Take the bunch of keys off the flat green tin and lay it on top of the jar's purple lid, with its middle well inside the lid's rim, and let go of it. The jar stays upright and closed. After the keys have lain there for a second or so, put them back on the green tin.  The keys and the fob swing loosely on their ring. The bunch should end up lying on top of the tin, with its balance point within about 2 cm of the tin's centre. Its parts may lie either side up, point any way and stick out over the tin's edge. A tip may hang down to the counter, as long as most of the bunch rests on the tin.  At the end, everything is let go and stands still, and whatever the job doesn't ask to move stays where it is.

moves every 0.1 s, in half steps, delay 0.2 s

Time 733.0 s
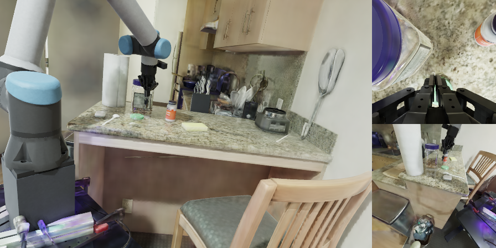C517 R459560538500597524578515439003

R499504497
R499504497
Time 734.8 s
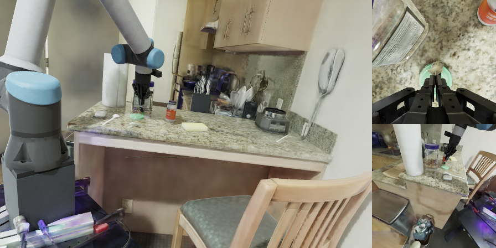C517 R454569530499597523578515439003

R482514480
R482516480
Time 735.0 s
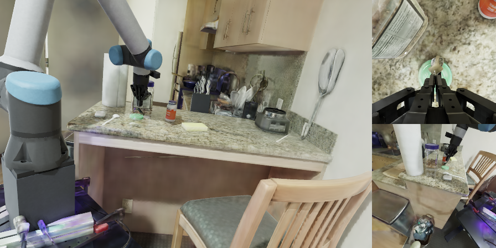C517 R452570528499597523578515439003

R483518483
R483520483
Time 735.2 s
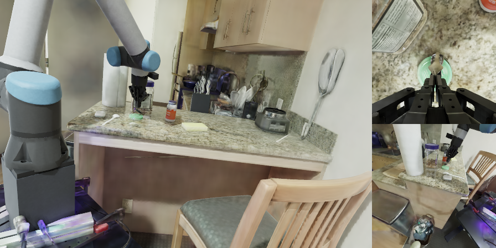C517 R451572526499597523578515439003

R485516488
R488514491
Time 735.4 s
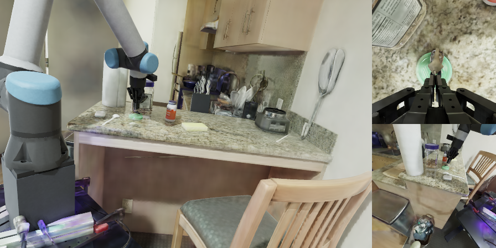C517 R449573524499597524578515439003

R493510495
R495510496
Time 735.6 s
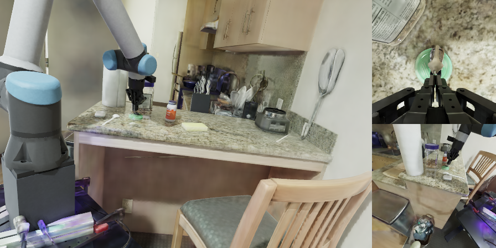C517 R448575523500597524578515439003

R496506499500498500523
R496504500500498500523
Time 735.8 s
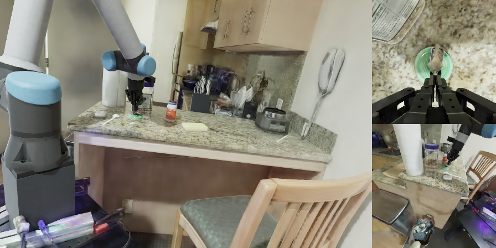C517 R448576523500597524578515439003

R496502500500500500522
R498502499500500500509
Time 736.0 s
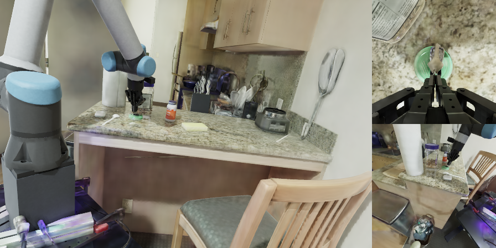C517 R448576522500597524578515439010

hold
hold
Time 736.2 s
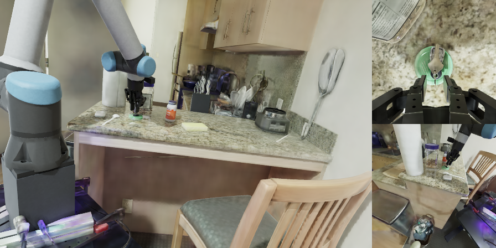C517 R448576522500597524578515439025

hold
hold
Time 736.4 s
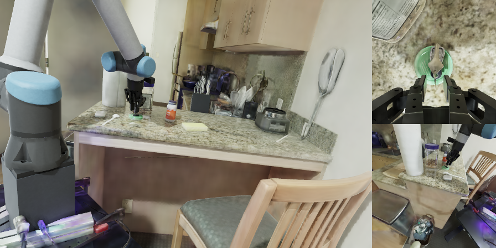C517 R448576522500597524578515440025

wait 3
R498494499500500500505
R499486497500500500505
R499466491500500500540
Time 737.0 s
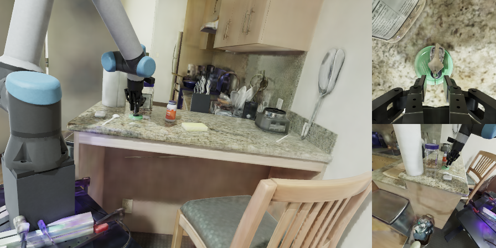C517 R448576522500597524578515440026

R502452490500500500540
R504422482500500500540
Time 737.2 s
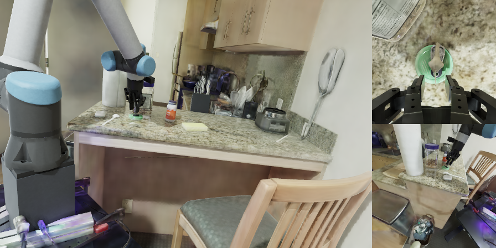C517 R447575522499597524578515440032

R506404479500500500539
R507388475501500498527
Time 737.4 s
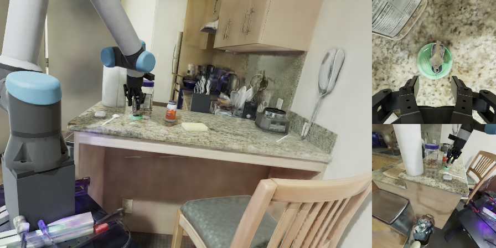C517 R447571521499597523578515440052

R507388477503502499514
R507426486
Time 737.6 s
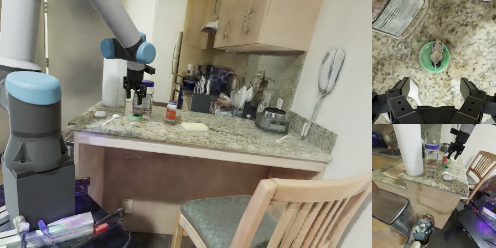C517 R447560518499597523578515440083

R507462494
R506494500
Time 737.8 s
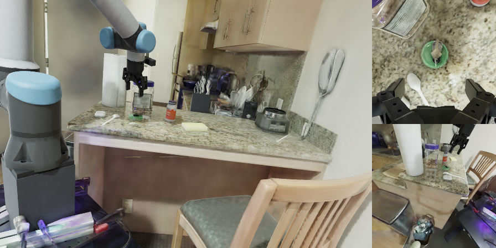C517 R447554517499597523578515440085

R506494500
R506494500
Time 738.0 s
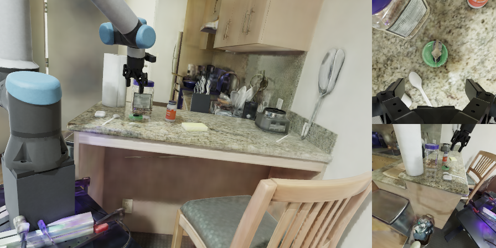C517 R447551516499597524578515439085

R506494500
R504496500
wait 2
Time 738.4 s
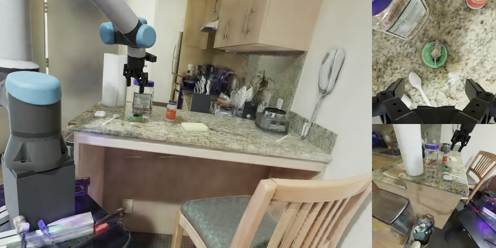C517 R448551516499597524578515439085

hold
hold
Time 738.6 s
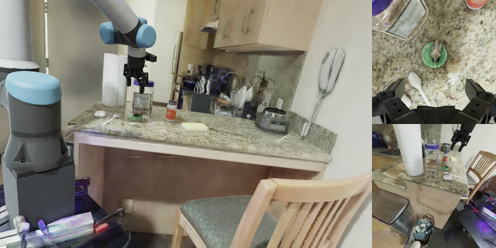C517 R448551516499597524578515439085

hold
hold
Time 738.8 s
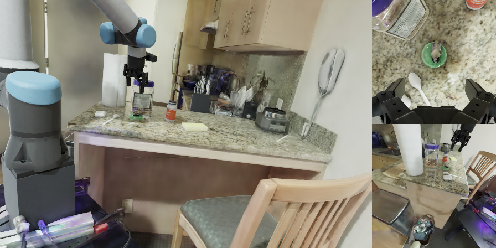C517 R448551516500597524578515439085

hold
hold
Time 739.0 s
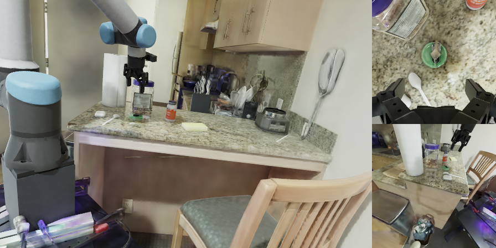C517 R448551516500597524578515439085

hold
hold
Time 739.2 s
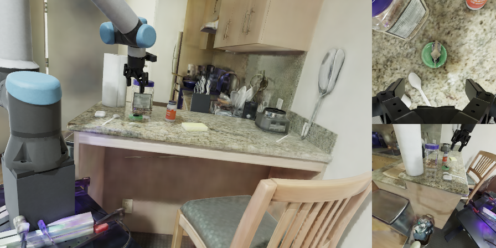C517 R448551516500597524578515439085

hold
hold
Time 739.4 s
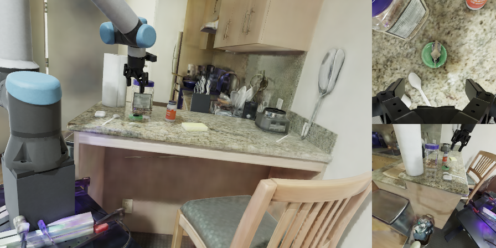C517 R448551516500597524578515439085

hold
hold
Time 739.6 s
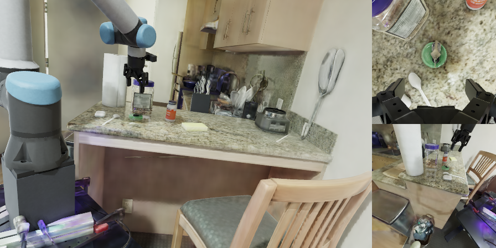C517 R448551516500597524578515439085

done
